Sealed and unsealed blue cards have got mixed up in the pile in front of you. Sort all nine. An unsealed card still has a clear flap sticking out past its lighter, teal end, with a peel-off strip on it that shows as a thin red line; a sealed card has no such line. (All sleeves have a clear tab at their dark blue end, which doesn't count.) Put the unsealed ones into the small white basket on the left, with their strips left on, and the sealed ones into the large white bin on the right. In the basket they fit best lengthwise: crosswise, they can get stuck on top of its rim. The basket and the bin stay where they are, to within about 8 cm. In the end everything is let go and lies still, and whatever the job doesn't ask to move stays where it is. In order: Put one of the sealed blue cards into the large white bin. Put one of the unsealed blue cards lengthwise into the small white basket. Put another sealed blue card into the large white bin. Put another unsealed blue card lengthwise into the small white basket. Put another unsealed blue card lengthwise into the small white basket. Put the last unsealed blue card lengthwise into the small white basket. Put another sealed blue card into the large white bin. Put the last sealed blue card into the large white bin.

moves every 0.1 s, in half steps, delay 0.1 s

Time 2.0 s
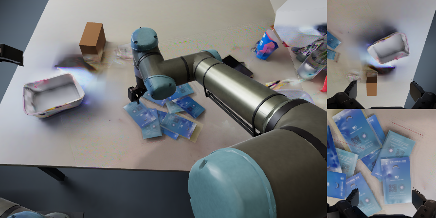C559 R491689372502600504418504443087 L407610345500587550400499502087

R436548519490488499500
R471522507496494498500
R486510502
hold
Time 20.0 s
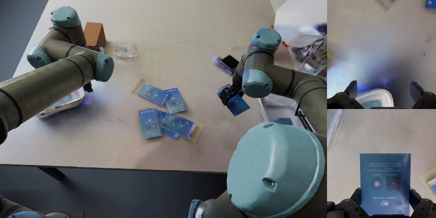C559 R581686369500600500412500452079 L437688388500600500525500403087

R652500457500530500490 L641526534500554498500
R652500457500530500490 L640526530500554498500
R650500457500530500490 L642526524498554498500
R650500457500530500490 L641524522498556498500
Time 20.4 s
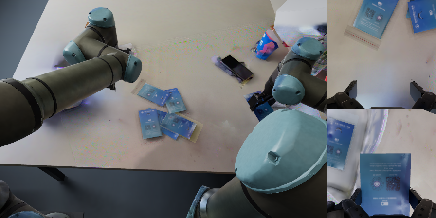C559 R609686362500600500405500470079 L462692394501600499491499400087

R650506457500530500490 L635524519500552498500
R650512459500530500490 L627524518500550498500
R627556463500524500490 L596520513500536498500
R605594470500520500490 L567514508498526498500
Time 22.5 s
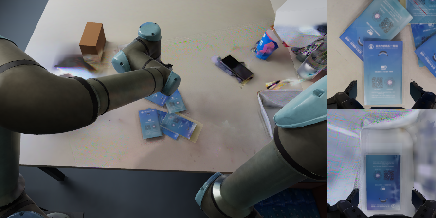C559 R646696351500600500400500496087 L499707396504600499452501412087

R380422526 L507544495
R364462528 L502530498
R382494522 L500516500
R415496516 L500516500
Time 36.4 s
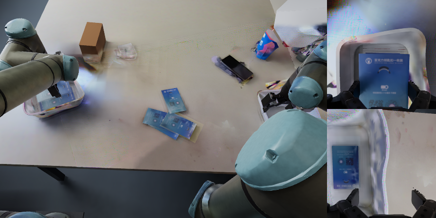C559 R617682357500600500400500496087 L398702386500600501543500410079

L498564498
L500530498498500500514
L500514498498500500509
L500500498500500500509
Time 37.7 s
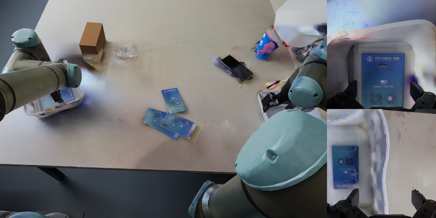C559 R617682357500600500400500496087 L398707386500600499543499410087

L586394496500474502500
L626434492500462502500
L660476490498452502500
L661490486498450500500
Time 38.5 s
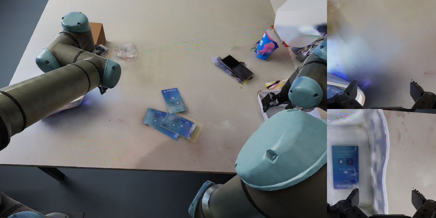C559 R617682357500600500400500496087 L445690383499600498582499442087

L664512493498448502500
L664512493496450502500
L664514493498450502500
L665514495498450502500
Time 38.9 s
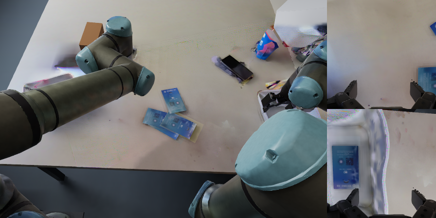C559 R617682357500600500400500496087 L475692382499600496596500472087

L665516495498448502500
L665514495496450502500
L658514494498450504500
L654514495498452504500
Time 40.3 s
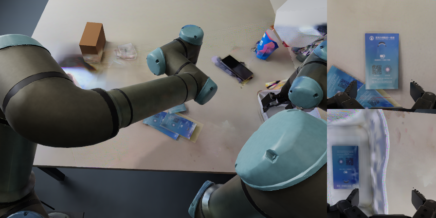C559 R617682357500600500400500496087 L526698381498600494596504527087

L484576540
L487580532498500504500
L492568517
L496542504
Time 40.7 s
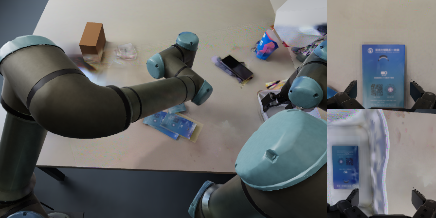C559 R617682357500600500400500496087 L524711387496600493596506527087

L496528500
L496516498
L498514498
L498508498
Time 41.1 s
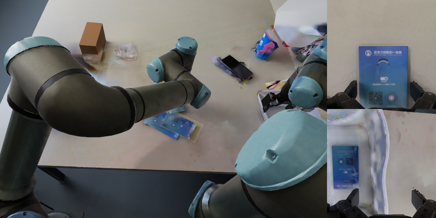C559 R617682357500600500400500496087 L524715387496600493596506527087

L498506498
L498504498
hold
hold
L500504500
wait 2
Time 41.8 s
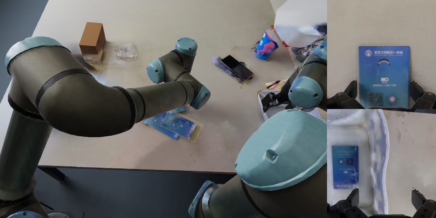C559 R617682357500600500400500496087 L523716387496600493596506527087

hold
L500500500500500500489
L500500500500500500489
L500492500500500500489
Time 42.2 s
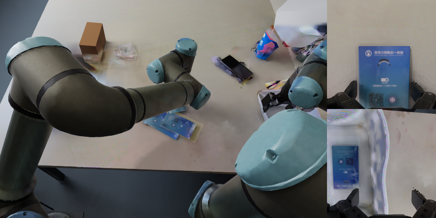C559 R617682357500600500400500496087 L523716387495600493596506527083

L500484500
L500452500
L500424502
L466394502502514498488
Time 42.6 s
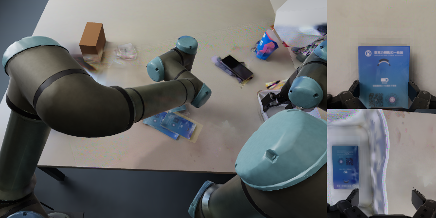C559 R617682357500600500400500496087 L523712387495600493596507527079

L432384500502526496488
L379414498502542496488
L355452496502550496490
L337482496503556494490
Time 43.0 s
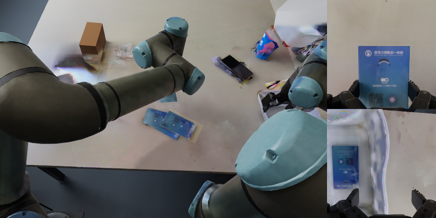C559 R617682357500600500400500496087 L509695386496600494600504509079

L339482498503558494490
L339486498503556494490
L339484498504558496490
L343486496504554496490
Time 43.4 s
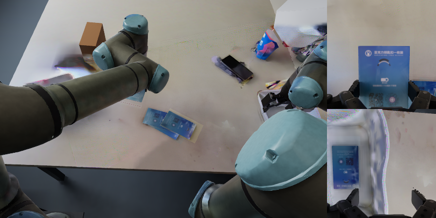C559 R617682357500600500400500496087 L479692386498600497596501472079

L348486495504554498490
L385490497504540498490
L417492499504528498490
L462496500502512498490
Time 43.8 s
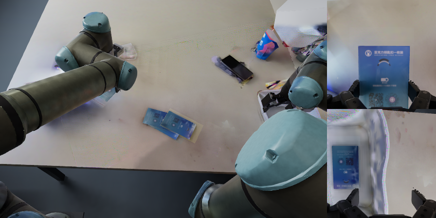C559 R617682357500600500400500496087 L454690385500600500583500444079

L484496500
hold
hold
R478504499500492502500 L482498500500506500490
R457506497500486502500 L462498500500510500490
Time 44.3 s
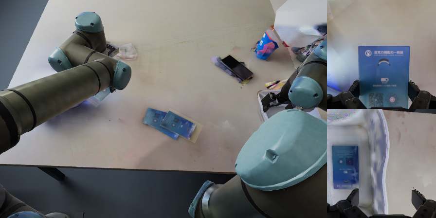C559 R617682356500600500400500495087 L450690385500600500581500441079

R409514494500472502500 L417498499500520500490
R379518494500464502500 L389500497500528500490
R350522495500454502500 L363500497500536500490
R345524498500452502500 L357500496500536500490
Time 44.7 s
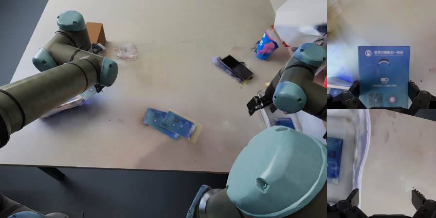C559 R600685355499600500403499477087 L435690385500600500572500430079

R341526504502450502500 L351498497500536500490
R342526506502450502500 L351500497500538500490
R342526510502452502500 L363528497500536500490
R340528508500452502500 L375558500500532500490
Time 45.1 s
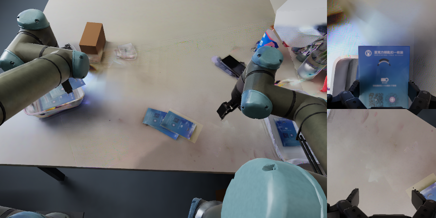C559 R571689356498600501414499448087 L408690385500600500553500415079

R340528510500452504500 L423590499500518500490
R342526512502450504500 L462602498500510500490
R348526511502452502500 L494586497
R354526511502454502500 L496562496
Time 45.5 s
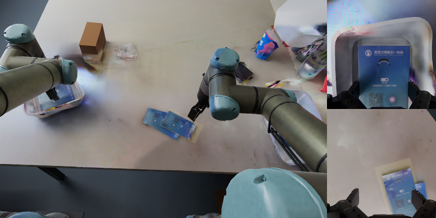C559 R542694358496600501435498424087 L395705385500600500543500410079

R388518509502466502500 L500528498500498500514
R420514505502476502500 L500514498500498500509
R464506502502488500500 L500502498500500500509
R484504502 L500502498498500500505
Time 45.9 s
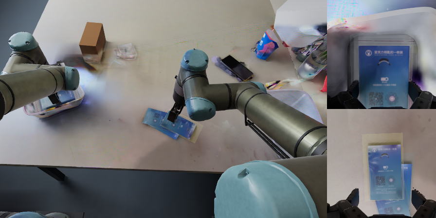C559 R523697359495600501451498413087 L395711385500600501543500410085

hold
hold
hold
hold
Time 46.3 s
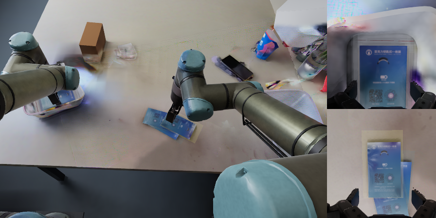C559 R522698359495600501453499412087 L395711385500600500543500410087

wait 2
R506514495 L500480500
R513528490 L500462500
R526560481500500502500 L504416502
R536578478502500502500 L508386501
R526580481 L550380498
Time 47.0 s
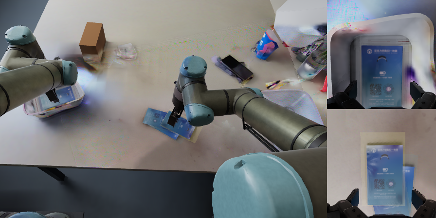C559 R525704358495600502453499412087 L395702384500600499543499410087

R515566488 L588398494
R504544496 L622442490
R502528498 L626472490
R500514498 L604498490
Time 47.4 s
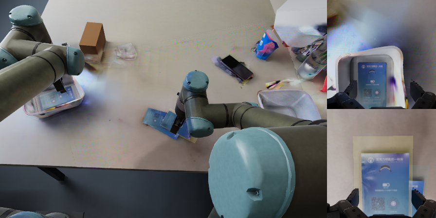C559 R528715356494600503453500412087 L411686383500600499543500410087

R500512498 L572498494
R500508496 L532498498
R500504498 L514498498
hold
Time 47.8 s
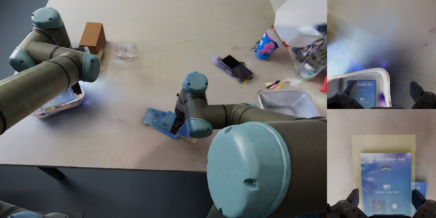C559 R528717356494600503453500412087 L423686382500600499543500410087

hold
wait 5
R500500498500500502489
R500500498500498502489
R502492500500498500490
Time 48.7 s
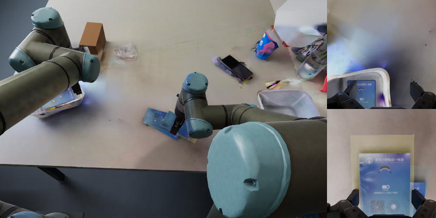C559 R527717356494600502453499412082 L423686382500600500543500410087

R502484502
R500460502
R500442502
R516408502500506500487
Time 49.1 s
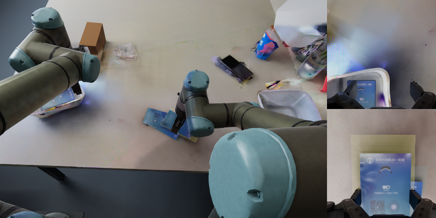C559 R528713355494600502454499411079 L423686382500600500543500410087

R534390500500510498487
R572392500500522496487
R599412499497528494490
R614438497497534494490
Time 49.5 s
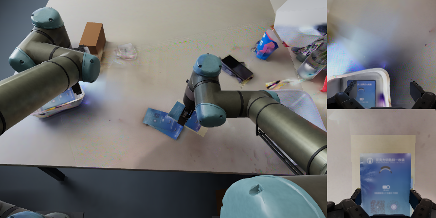C559 R536695355496600502446499416079 L423686382500600500543500410087

R612450497497532494490
R586468498497524494490
R562478499498516496490
R526490501500508498490
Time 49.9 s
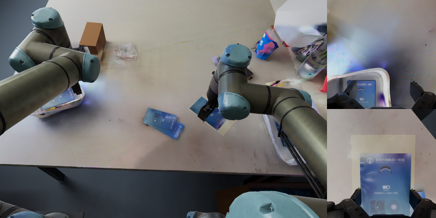C559 R554687354500600500432500427079 L423686382500600500543500410087

R512494501
hold
hold
hold
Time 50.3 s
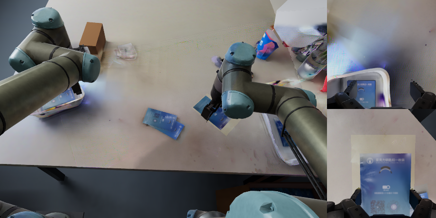C559 R557686355500600500430500429079 L423686382500600500543500410087

R522500499500504500490
R544500499500510500490
R594500495500522500490
R624500494500530500490
R654500493500536500490
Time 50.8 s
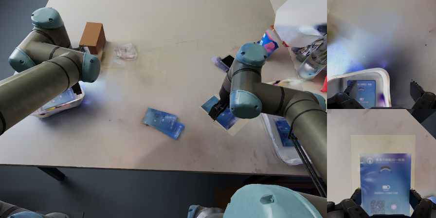C559 R567685354500600500424500435079 L423686382500600500543500410087

R658502492500538500490
R662502492500538500490
R662502494500538500490
R662500494500538500490
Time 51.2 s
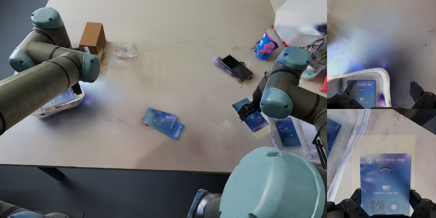C559 R597686353500600500410500456079 L423686382500600500543500410087

R662500494500538500490
R664504493500538500490
R664508493500538500490
R644546494500534500490
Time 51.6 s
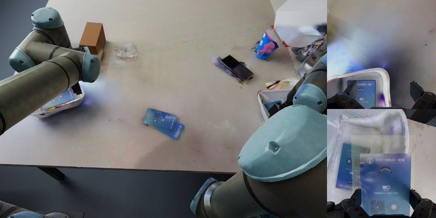C559 R627686352500600500402500479079 L423686382500600500543500410087

R622582496500530500490
R572616498500518502490
R534624496500510502490
R504602498
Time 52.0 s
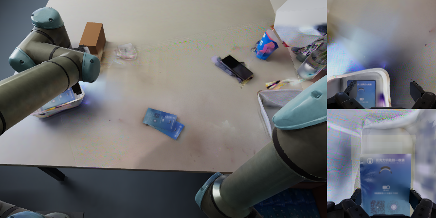C559 R646701351500600500400500495079 L423686382500600500543500410087

R502574498
R500534500498500500514
R500516498498500500508
R500502498500500500508
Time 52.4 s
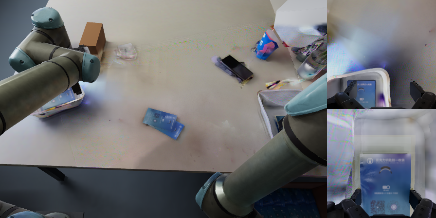C559 R647712351500600500400500496082 L423686382500600500543500410087

hold
hold
hold
hold
